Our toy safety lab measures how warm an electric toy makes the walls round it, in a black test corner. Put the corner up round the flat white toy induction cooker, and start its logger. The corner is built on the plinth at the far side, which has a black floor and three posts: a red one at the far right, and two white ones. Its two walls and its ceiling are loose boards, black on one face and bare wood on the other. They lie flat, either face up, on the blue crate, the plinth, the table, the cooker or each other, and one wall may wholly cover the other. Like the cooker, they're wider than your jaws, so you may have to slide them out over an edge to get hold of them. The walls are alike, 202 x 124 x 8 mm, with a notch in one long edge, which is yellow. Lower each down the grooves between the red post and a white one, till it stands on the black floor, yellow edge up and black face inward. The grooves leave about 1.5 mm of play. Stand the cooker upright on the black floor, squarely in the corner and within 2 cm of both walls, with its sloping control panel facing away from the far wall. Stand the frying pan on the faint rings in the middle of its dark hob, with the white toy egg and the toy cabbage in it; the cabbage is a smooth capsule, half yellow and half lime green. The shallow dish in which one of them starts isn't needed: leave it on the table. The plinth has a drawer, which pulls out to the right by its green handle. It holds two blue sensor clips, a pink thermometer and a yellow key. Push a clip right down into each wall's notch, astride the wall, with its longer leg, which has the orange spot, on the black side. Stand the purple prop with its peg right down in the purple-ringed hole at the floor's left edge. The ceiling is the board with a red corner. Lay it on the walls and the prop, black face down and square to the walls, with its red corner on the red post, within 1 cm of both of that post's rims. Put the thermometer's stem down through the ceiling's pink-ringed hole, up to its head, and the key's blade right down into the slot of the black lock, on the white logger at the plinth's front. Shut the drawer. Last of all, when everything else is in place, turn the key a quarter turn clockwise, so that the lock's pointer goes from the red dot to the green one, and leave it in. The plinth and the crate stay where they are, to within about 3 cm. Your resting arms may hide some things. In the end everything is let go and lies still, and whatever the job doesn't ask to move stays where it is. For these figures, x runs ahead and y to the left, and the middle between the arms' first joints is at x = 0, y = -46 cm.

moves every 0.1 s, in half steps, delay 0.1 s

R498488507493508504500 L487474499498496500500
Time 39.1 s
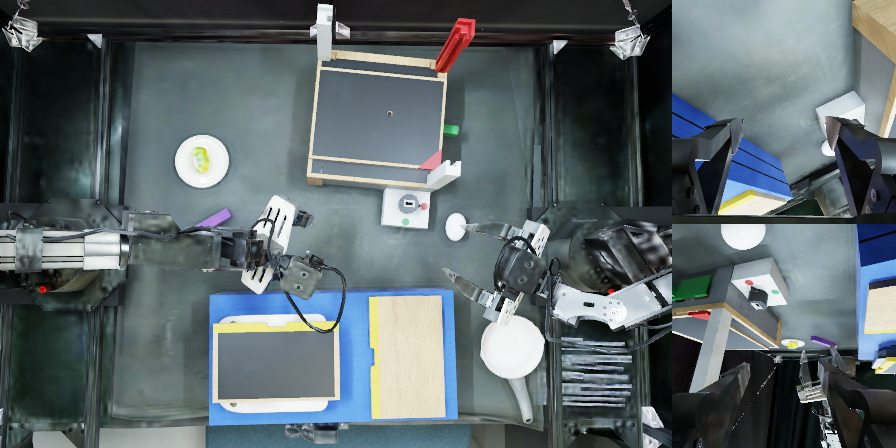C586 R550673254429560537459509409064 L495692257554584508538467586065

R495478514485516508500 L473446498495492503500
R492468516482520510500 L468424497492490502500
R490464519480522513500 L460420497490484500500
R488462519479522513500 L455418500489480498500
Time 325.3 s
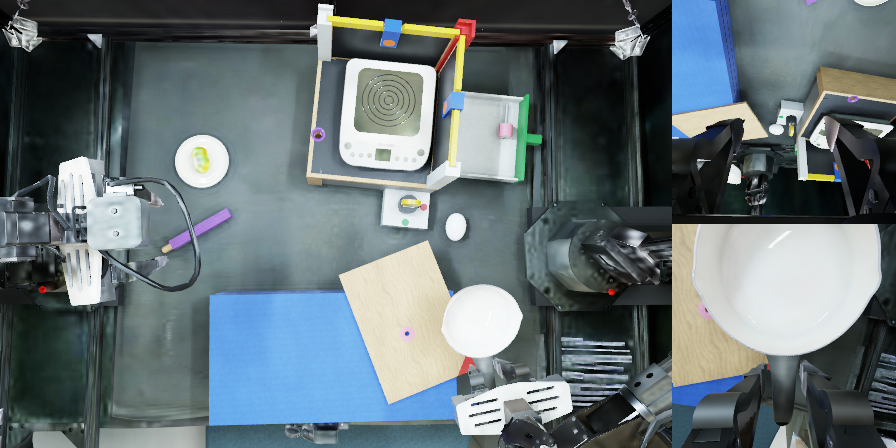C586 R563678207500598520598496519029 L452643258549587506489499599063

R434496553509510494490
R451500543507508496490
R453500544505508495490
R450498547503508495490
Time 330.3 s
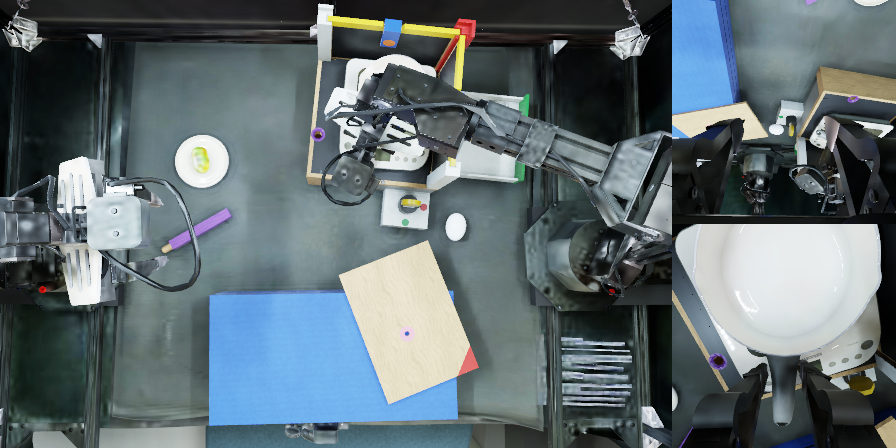C586 R520683299500600501591501458029 L452643258549587506489499599063

hold
hold
R502502500500500500518
R500500500500500500518
R500500500500500500515
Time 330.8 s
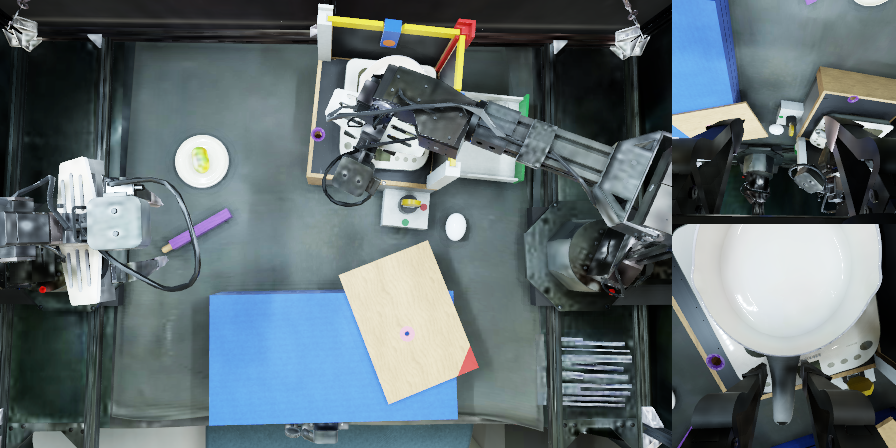C586 R520683299500600500591500458030 L452643258549587506489499599063

hold
hold
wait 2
R498452500
R498408500
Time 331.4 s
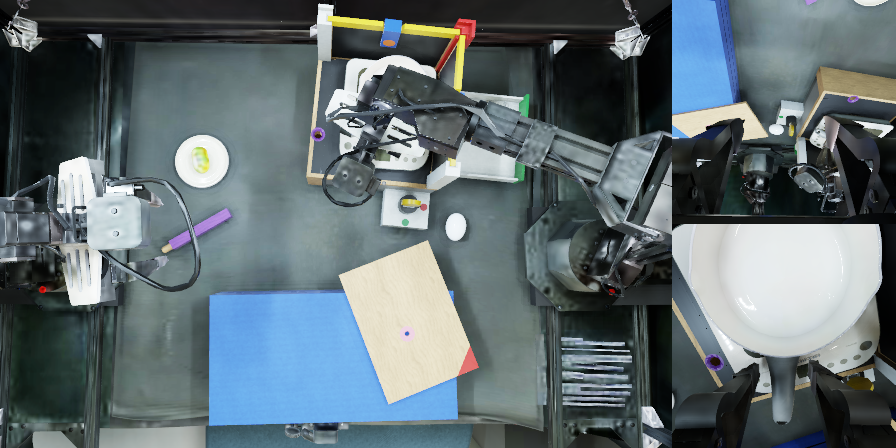C586 R521683299500600500591500458045 L452643258549587506489499599063

R502378491
R504364483501496504500
R515396459500490502500
R524428437500484500500
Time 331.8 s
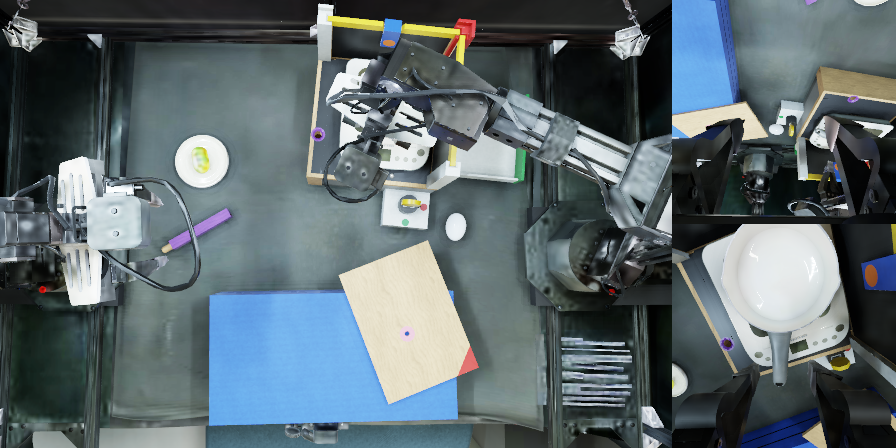C586 R522666297502600499591498459045 L452643258549587506489499599063

R520454429500482500500
R530488427500482500517
R539514431500484498517
R540526435500484498510
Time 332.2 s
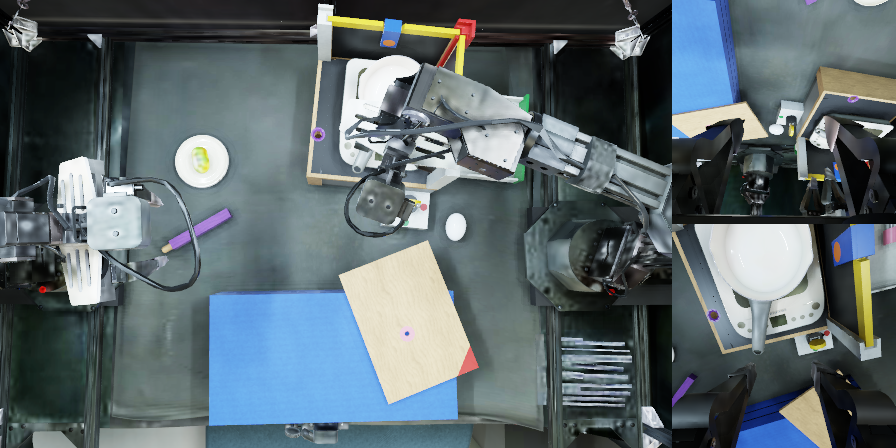C586 R526660286502600499595498468056 L452643258549587506489499599063

R543536440500486500500
R547544446500486500500
R548546450500488500500
R549548455500490500500
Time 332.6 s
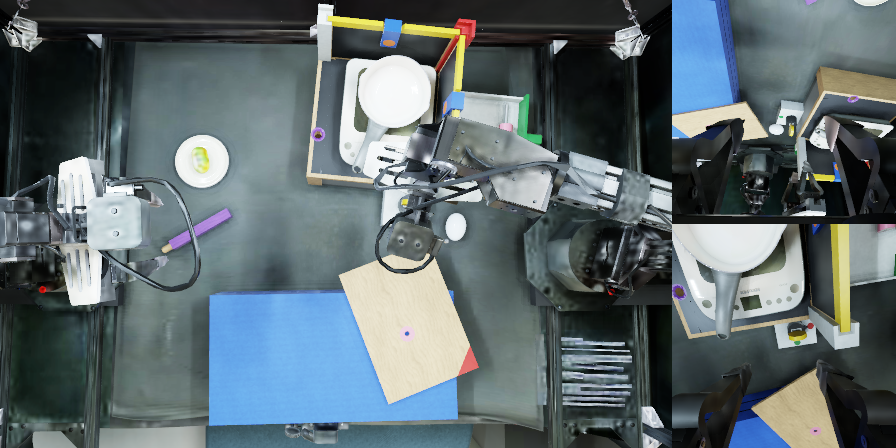C586 R533665277502600499597497474061 L452643258549587506489499599063

R554552458500492500500
R553554463
R554556467
R557558470
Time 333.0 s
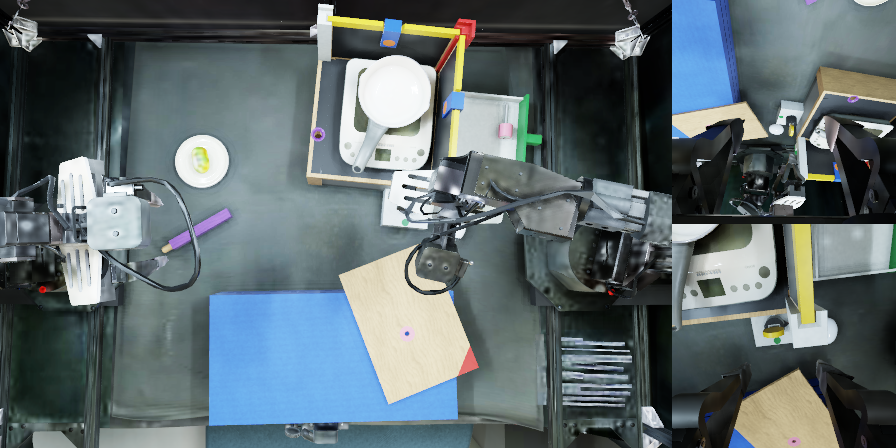C586 R543675270502600499598498479061 L452643258549587506489499599063

R556558474
R556562478
R555564481500502502500
R552560484
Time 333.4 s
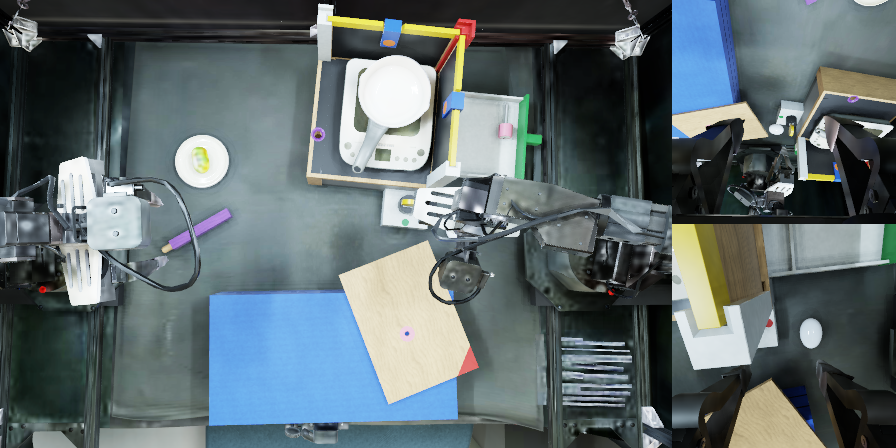C586 R553684266501600499598499480061 L452643258549587506489499599063

R536542487
R527540492500502498500
R521540493500504498500
R519542493
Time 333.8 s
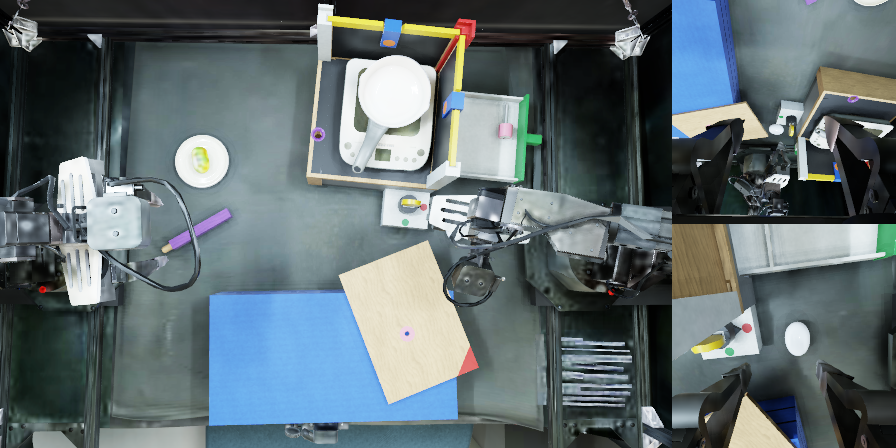C586 R559691265500600500598500478061 L452643258549587506489499599063

R516536496
R514532497500502498500
R514528497
R514528497
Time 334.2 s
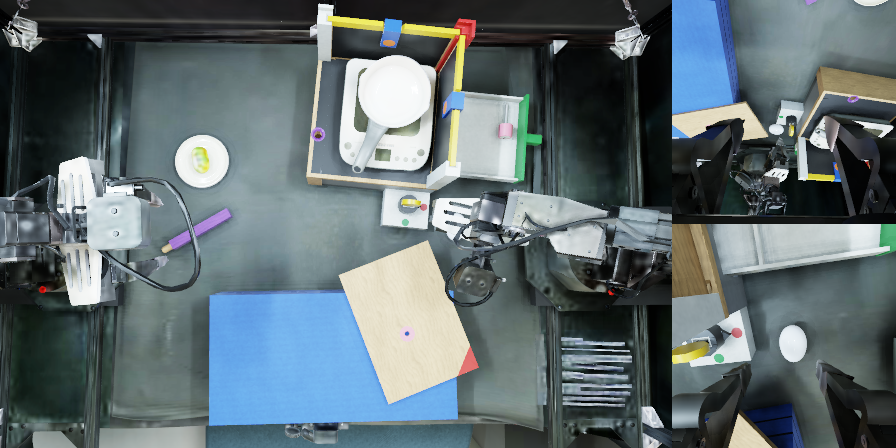C586 R560696264498600500597502477061 L452643258549587506489499599063

R514526497501504496500
R512526497
R512524497
R510518498
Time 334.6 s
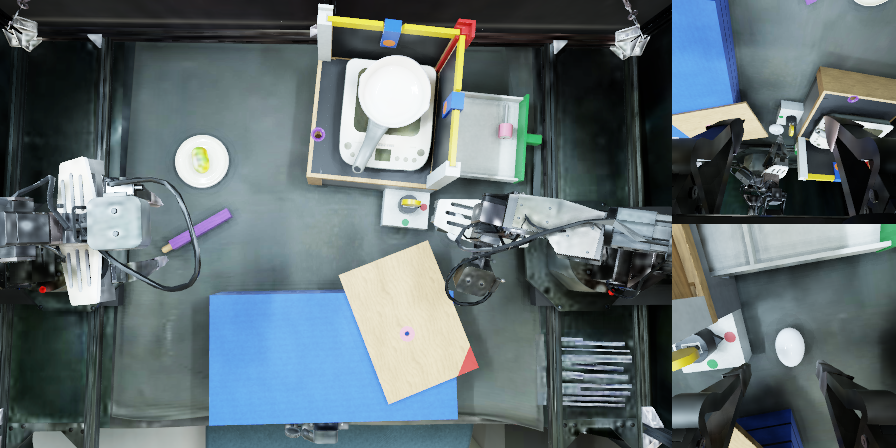C586 R561699264498600500597502475061 L452643258549587506489499599063

R509514496
R507512496
R505510497
R507510496
R507510496
